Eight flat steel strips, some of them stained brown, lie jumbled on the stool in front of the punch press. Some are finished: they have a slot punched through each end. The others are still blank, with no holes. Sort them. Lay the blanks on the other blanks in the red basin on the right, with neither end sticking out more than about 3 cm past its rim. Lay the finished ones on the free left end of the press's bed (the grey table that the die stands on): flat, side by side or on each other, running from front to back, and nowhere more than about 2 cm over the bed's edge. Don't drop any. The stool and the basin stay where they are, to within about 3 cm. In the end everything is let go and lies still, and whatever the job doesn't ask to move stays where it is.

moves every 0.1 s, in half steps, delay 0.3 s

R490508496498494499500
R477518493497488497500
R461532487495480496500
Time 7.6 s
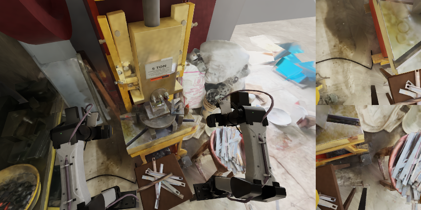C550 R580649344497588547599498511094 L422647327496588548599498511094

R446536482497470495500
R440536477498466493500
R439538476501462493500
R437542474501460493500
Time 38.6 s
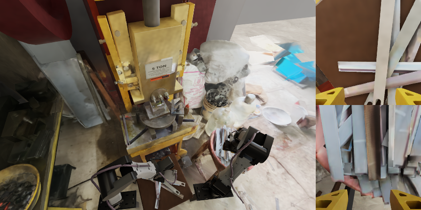C550 R628741337506600505594496466038 L505736297520597511479515403046

L505516497499508504500
L508514499499506504500
L508514499499506504500
L507512498499508504500
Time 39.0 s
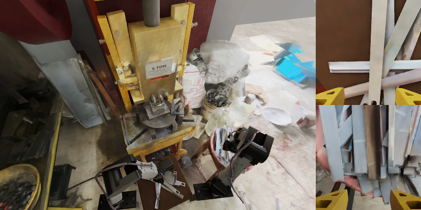C550 R628741337506600505594496466038 L503740296516598508476512404046

L505508497500506503500
L505502497502506501500
L507498498500506500500
L507498498501506498500
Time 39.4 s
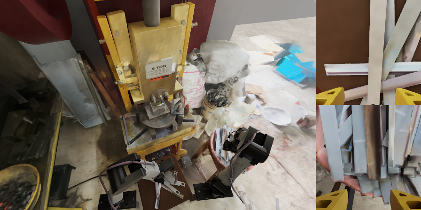C550 R628741337506600505594496466038 L504743296513599507476510404046

L505498497501506498500
L503500497502506501500
L503500497
hold
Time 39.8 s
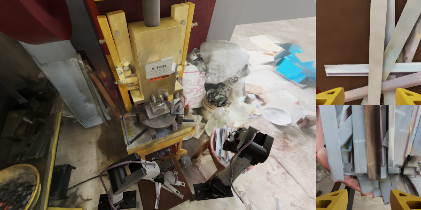C550 R628741337506600505594496466038 L504743296513599507476510404046

hold
hold
hold
hold
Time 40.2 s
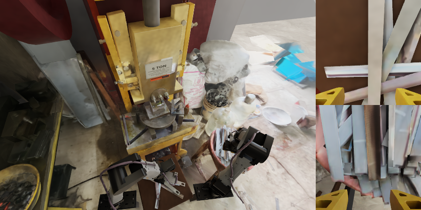C550 R628741337506600505594496466038 L504743295513599507473510404046

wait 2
L501528498495500506508
L504558498490498515508
L503576497489498519500
L500576497490498518500
L498556499494498513500
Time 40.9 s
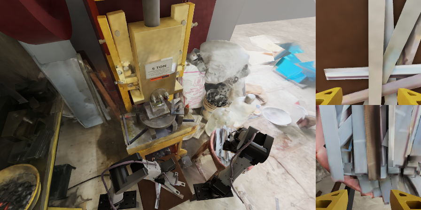C550 R628741337506600505594496466038 L505746296511599506473509404051

L498540499495498509500
L502520501
L502508501
hold
